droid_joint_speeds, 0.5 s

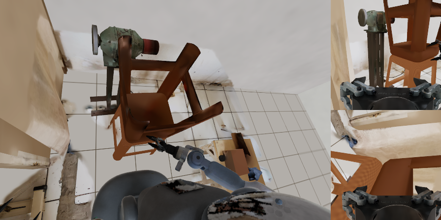R joints -72 35 -8 118 -62 9 -1, 334 -20 537, 52 77 -37, 20 31 93, 103. L joints 138 -59 -80 -90 -62 -32 77, 116 466 630, 80 -55 -26, -57 -82 0, 103. Camera 161 212 1398, 36 -37 -86, -15 -93 34

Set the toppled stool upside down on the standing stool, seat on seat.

[-0.22, -0.34, 0.05, 0.33, 0.03, -0.06, 0.02, 0.00, 0.00, 0.00, 0.00, 0.00, 0.00, 0.00, 0.00, 0.00]
